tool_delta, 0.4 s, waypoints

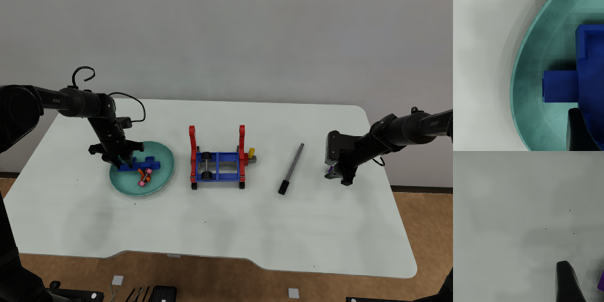R 305 602 361, -24 96 16, 25 -10 96, 40. L -305 608 383, 1 99 -11, 100 0 7, 27. Camera 658, 0 82 58, 100 0 0

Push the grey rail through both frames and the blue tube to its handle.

R543466504501481445501 L500500500500500500473
